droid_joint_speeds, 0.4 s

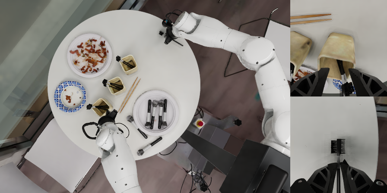R joints -13 -39 -15 -49 96 47 2, 559 -455 40, 32 -3 -95, -4 -100 2, 3. L joints -13 -68 42 -68 31 -28 -20, 620 105 143, 43 -19 -88, 15 98 -14, 29. Camera 457 -30 1112, 3 -5 -100, -87 -49 0

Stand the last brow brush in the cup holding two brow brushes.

[0.07, 0.25, 0.16, -0.63, 0.26, -0.14, -0.63, 1.00, -0.16, 0.24, -0.01, -0.54, -0.39, 0.23, -0.42, 0.58]
